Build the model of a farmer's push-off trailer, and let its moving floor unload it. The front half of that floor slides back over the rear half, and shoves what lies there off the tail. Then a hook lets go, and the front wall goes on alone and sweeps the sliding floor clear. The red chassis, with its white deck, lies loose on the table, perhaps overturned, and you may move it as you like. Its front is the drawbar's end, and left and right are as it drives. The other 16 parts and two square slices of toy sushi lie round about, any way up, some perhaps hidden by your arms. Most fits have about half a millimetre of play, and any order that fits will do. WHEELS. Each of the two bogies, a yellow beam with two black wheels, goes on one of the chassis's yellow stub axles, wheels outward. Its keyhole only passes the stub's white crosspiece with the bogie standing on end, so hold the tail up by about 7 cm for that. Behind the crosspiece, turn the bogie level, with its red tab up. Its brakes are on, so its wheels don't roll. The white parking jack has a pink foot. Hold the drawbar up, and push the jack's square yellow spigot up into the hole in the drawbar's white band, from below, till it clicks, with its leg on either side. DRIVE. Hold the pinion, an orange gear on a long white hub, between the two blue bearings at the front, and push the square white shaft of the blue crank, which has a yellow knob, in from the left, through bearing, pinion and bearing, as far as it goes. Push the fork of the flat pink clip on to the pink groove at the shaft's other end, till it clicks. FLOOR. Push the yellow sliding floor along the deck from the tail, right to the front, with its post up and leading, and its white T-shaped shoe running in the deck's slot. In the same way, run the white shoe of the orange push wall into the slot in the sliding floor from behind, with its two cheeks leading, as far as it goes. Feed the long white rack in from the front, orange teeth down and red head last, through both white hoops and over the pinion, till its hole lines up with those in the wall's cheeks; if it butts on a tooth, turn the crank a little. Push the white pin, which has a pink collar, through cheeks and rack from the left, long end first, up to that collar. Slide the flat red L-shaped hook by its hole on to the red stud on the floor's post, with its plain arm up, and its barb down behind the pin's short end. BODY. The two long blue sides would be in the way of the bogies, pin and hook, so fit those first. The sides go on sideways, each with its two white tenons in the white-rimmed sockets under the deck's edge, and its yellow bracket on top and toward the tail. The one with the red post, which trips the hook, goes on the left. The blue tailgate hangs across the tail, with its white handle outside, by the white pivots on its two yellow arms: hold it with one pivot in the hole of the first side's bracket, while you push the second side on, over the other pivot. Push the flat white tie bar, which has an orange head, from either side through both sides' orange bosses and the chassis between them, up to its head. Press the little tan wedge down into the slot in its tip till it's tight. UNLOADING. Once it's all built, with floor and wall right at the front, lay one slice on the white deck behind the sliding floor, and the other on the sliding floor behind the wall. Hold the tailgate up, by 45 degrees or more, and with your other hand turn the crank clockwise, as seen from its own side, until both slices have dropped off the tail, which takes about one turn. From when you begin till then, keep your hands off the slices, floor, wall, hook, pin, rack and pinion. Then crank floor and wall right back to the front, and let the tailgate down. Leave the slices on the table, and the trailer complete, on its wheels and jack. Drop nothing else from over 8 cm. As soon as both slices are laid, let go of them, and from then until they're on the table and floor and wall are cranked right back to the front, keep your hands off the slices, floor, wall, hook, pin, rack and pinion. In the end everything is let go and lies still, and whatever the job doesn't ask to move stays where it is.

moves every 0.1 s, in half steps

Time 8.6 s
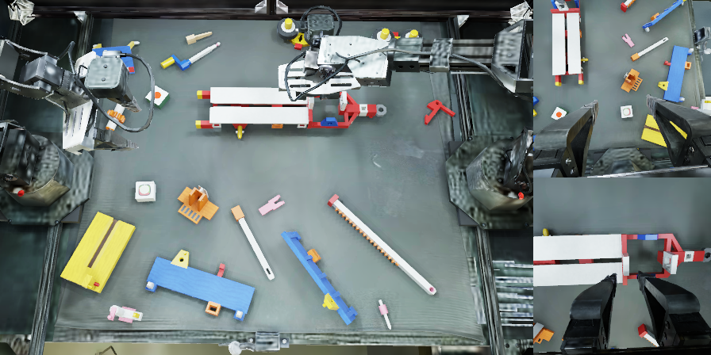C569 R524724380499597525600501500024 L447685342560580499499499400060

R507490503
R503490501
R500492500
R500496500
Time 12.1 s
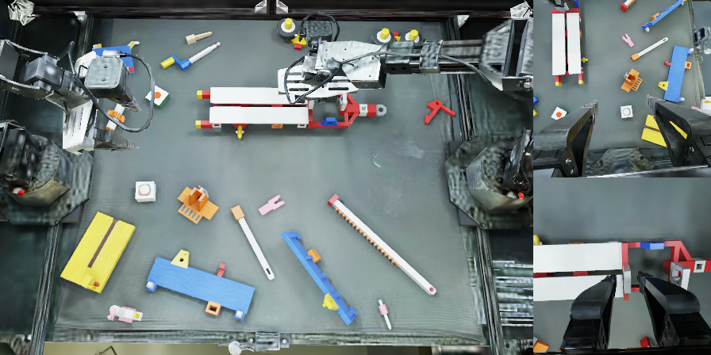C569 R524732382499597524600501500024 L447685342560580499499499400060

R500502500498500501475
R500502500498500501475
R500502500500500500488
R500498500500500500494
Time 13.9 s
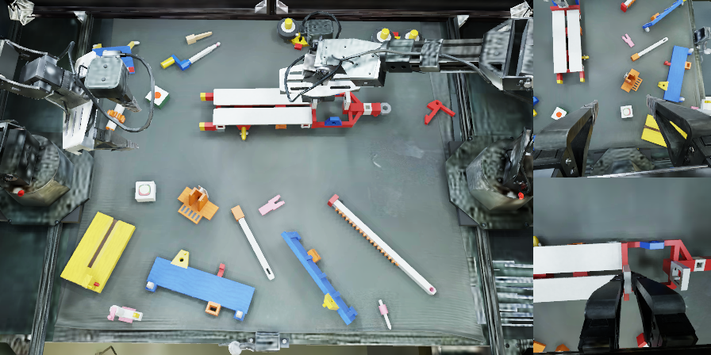C569 R526730382503597522600497499006 L447685342560580499499499400060

R495432487502514508494
R496438474503522510494
R496448463503528510494
R497458453505530509494
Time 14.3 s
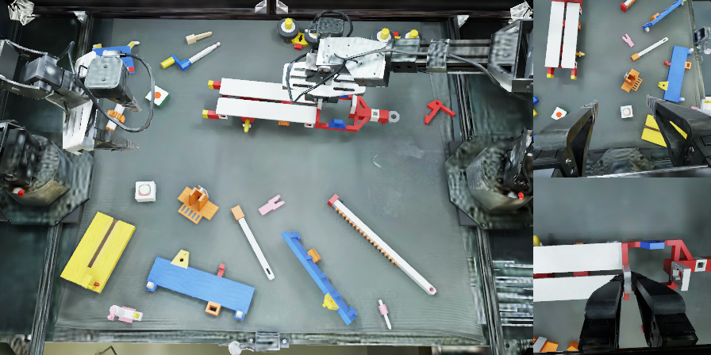C569 R528726378507597522598496483006 L447685342560580499499499400060

R500462453505530509494
R503464454505528509494
R508468455504530507494
R510470454503530505494
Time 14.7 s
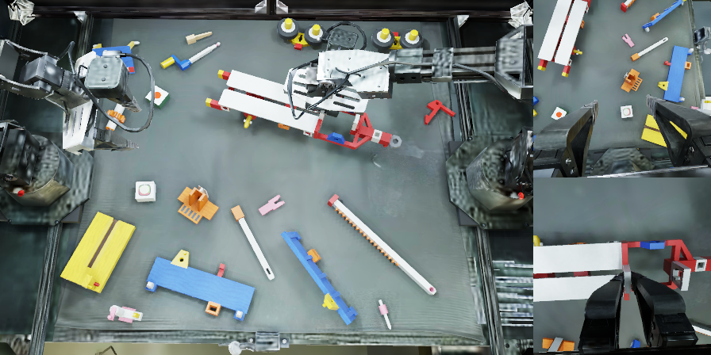C569 R529723371511597522593498463006 L447685342560580499499499400060

R513474452503530505494
R513476452503530505494
R512478451503530505494
R508480467502518503494
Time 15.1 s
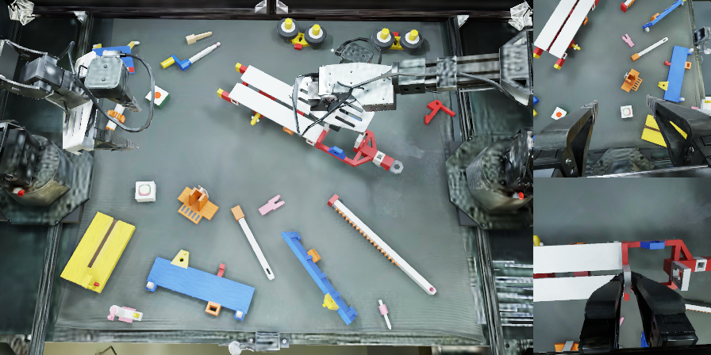C569 R532723364516596521584499446006 L447685342560580499499499400060

R505490474502512503494
R505500481500512504494
R505504481500510504494
R501504486500504504494
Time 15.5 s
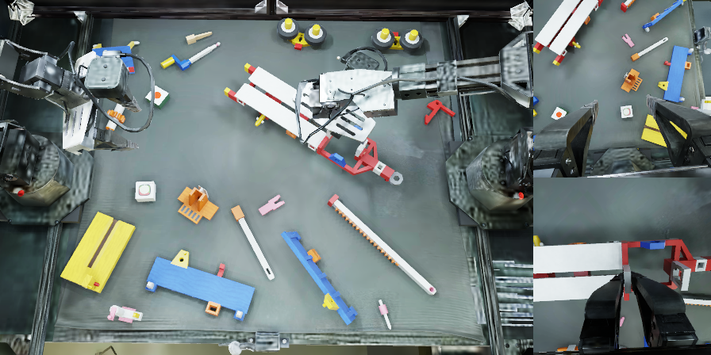C569 R533724361517596520580499440006 L447685342560580499499499400060

R498504489
R498506492
R498508492
R498508492
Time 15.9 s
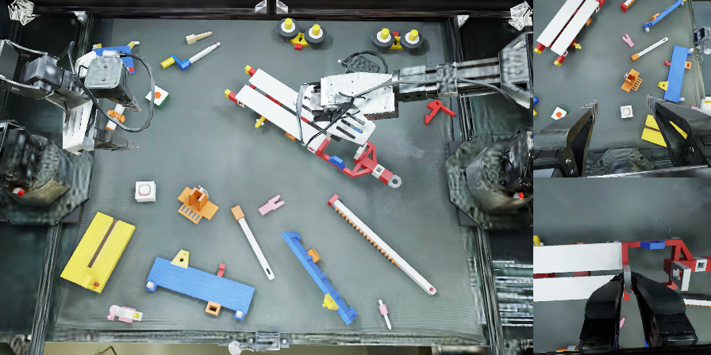C569 R533726361516597520579500439006 L447685342560580499499499400060

R499510494
R499504494
R497498495
R499496494
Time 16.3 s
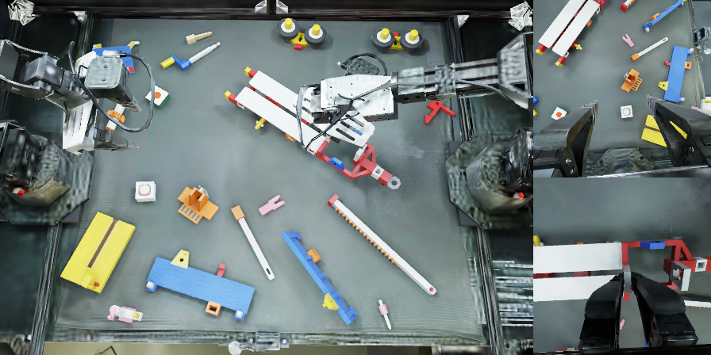C569 R533728361516597520579500439006 L447685342560580499499499400060

R497496495
R497496495
R499496494
R498496497
R499496498
R500496500
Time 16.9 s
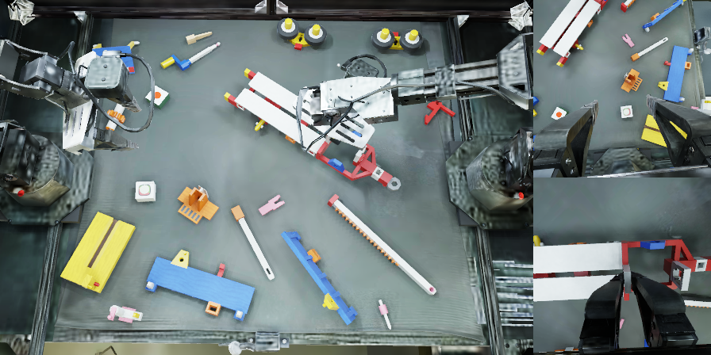C569 R533727360516597521580500440006 L447685342560580499499499400060

R499496498
R500496500
hold
hold
R498496501
hold
hold
hold
R497496499
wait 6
R498506501501502502494
R498508501
R499514498
R503518498500502500494
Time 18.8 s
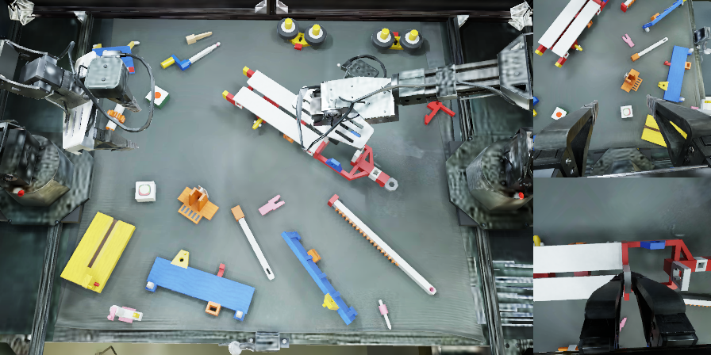C569 R532728360514597521579502439006 L447685342560580499499499400060

R505520497
R505522497
R505524497
R506526499
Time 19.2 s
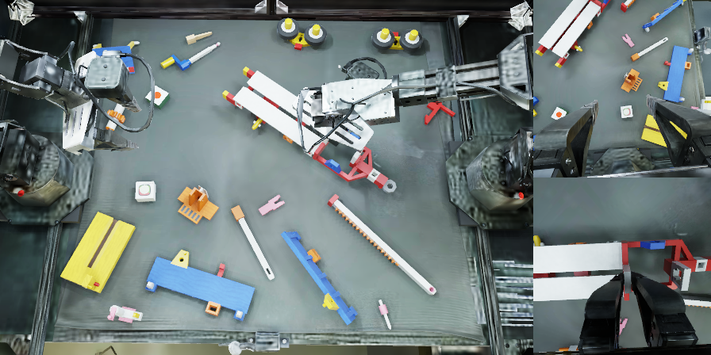C569 R532729360512597521579503439006 L447685342560580499499499400060

R506528499
R508530498
R508532498
R509532499
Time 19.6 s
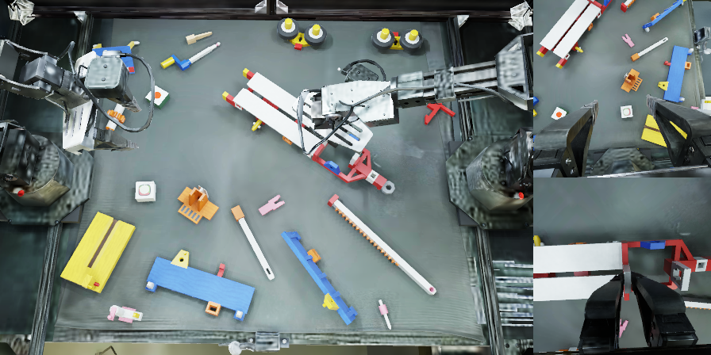C569 R532731360512597521579504439006 L447685342560580499499499400060

R508528498
R508524498
R508520498
R509520499
R508520498
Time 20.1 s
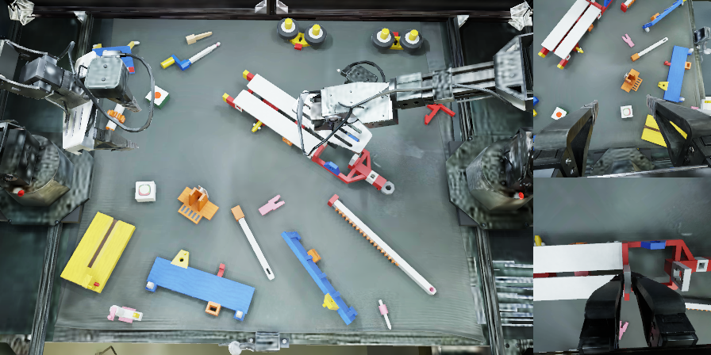C569 R531732360512597521579504439006 L447685342560580499499499400060

R500500500500500500494
R500500500
R500500500
hold
R500498500500500500514
R502500499500500500510
R500500500500500500507
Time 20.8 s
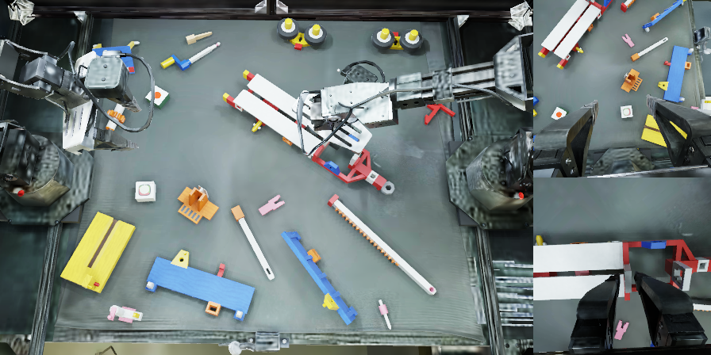C569 R531732361512597522579504439016 L447685342560580499499499400060

hold
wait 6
R499490498
R498480497
R495464491
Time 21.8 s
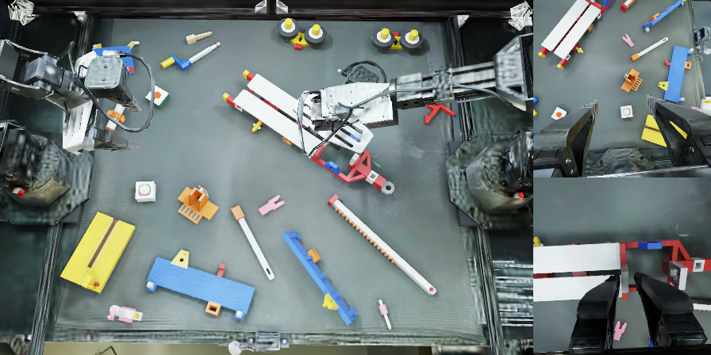C569 R532731360513597521579503438016 L447685342560580499499499400060

R489450490
R501446506498496504516
R513448525493492504516
R527456549490490506510
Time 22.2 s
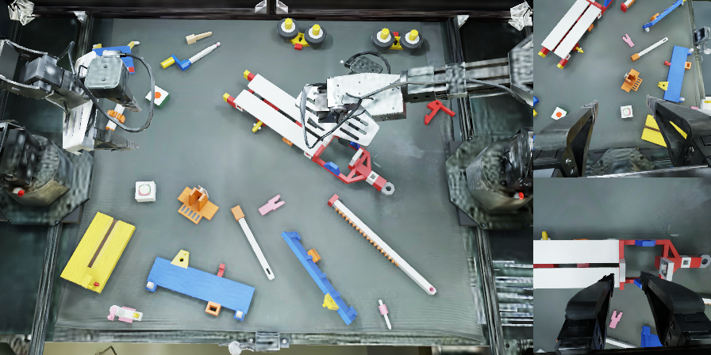C569 R533723360512597519581502442031 L447685342560580499499499400060

R538466568490490506500
R535480554490494503500
R537486555490492503500
R542486559489490502500
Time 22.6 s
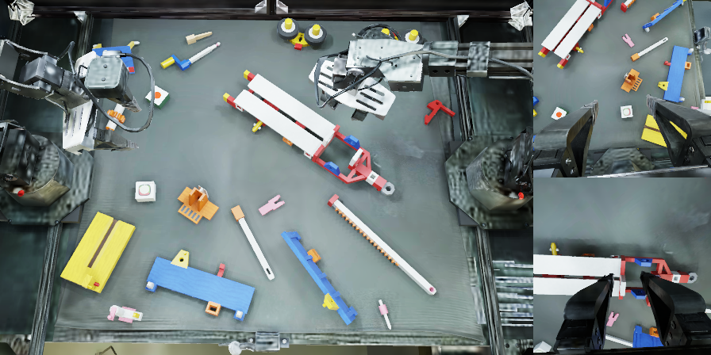C569 R539719369508599513585500448032 L447685342560580499499499400060

R545484564490490503500
R547486567489492504500
R549488566489490504500
R552490571488488503500
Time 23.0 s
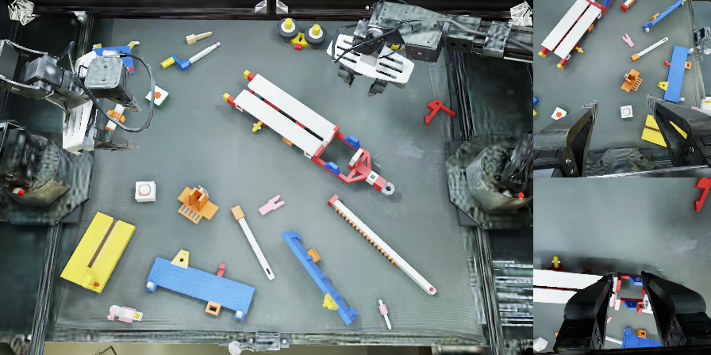C569 R547716380505600507589498455032 L447685342560580499499499400060

R537494550492494502500
R537496550490494503500
R539496554489488504500
R551496570488488503500
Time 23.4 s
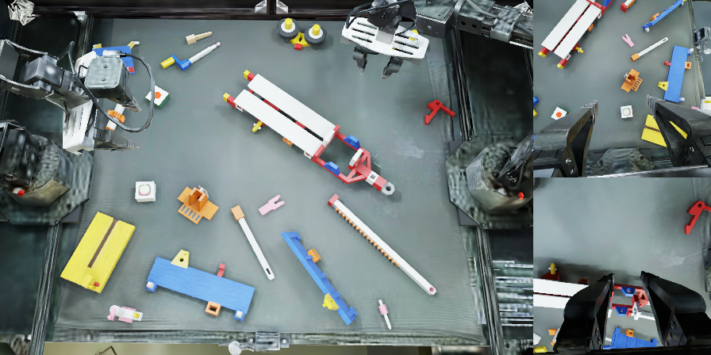C569 R554716389503600500593497462032 L447685342560580499499499400060

R533494555493496504500
R531498556492494502500
R533500559489488504500
R545500576487488505500
